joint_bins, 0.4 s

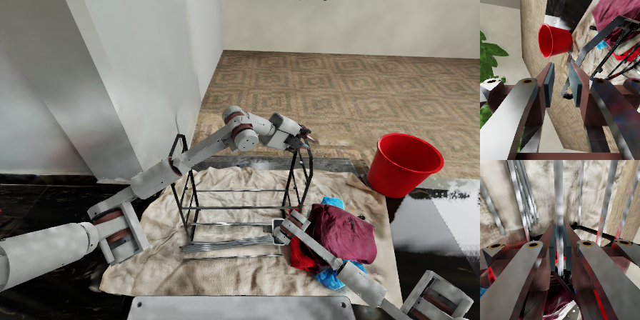R joints 125 -84 -141 -71 2 71 -38, 594 -146 174, 56 -9 -82, 83 -2 56, 8. L joints -133 -104 150 -84 -24 61 80, 652 -207 585, 39 -71 -58, -27 51 -82, 18. Torso joints 106. Base. Camera 113 1 1051, 71 0 -71, 0 -100 0

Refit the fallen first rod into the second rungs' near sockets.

128 128 128 128 128 128 128 0 128 134 127 116 125 135 126 72 128 128 128 128
